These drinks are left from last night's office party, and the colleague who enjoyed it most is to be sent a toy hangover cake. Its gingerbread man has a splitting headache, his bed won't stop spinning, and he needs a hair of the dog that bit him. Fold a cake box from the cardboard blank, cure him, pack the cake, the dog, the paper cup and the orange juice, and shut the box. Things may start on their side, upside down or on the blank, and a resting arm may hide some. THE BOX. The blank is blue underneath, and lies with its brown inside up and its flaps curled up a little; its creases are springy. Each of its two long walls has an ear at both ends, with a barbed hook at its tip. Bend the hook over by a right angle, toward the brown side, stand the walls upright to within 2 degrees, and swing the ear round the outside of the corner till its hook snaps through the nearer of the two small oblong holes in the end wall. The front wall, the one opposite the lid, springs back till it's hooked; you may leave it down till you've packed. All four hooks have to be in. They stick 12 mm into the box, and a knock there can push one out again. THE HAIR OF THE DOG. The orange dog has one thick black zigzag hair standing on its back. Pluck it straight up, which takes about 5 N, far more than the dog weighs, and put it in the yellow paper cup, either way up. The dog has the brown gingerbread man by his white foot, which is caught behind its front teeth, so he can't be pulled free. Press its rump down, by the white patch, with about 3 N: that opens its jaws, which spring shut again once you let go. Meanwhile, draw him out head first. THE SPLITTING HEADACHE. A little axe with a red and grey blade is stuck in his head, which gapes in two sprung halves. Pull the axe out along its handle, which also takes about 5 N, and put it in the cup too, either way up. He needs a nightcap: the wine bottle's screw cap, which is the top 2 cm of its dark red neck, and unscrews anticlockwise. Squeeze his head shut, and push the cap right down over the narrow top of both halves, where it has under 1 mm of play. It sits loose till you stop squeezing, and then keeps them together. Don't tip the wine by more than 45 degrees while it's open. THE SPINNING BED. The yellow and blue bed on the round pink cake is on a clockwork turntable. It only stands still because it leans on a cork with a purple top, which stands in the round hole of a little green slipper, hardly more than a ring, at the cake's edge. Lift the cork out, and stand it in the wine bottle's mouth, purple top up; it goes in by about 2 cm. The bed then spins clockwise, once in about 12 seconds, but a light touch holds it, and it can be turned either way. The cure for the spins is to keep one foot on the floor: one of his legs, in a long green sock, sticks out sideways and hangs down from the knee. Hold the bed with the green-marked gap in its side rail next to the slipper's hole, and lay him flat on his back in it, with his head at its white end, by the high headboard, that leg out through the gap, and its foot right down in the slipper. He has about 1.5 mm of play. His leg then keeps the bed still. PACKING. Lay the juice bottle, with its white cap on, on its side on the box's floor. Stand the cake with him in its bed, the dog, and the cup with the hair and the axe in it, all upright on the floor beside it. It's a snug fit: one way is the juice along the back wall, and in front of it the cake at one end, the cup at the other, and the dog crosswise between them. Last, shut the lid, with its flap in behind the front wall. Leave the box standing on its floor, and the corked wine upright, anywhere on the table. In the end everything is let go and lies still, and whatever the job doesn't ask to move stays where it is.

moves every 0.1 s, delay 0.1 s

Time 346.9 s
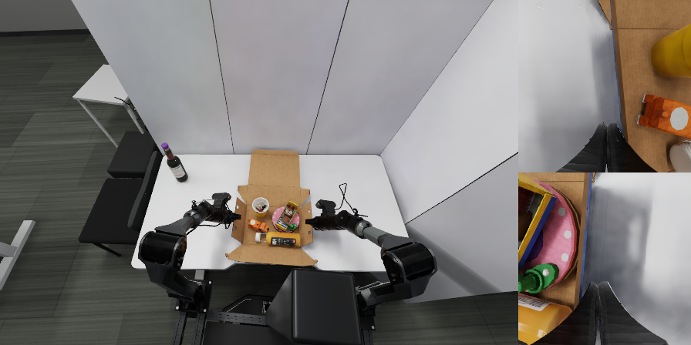C557 R547738340465589530594535503000 L466737347537590524593466485000

R473486509503504490500 L526488506504496510500
R476489508503504493500 L523489507504497507500
R476490508504503495500 L523490507504497505500
R480491509504502498500 L518491507504498503500
